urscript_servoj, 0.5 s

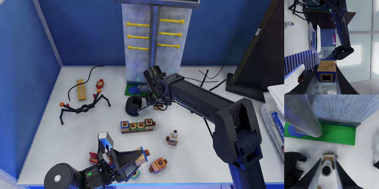R joints 26 131 110 -39 16 26, 518 -89 52, 50 -3 -87, -5 -100 1, 31. L joints -49 83 17 75 21 -92, 201 -4 219, 35 -92 16, -4 16 99, 31. Camera -2 2 703, 65 -3 -76, -3 -100 1
servoj([0.4492, 2.2886, 1.9213, -0.6874, 0.2762, 0.4528]) # right
rq_move(165) # right
servoj([-0.8525, 1.4435, 0.2892, 1.3073, 0.3744, -1.6106]) # left
rq_move(165) # left

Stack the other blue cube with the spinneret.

servoj([0.4483, 2.3343, 1.9129, -0.7187, 0.2598, 0.4485]) # right
rq_move(255) # right
rq_move(255) # left
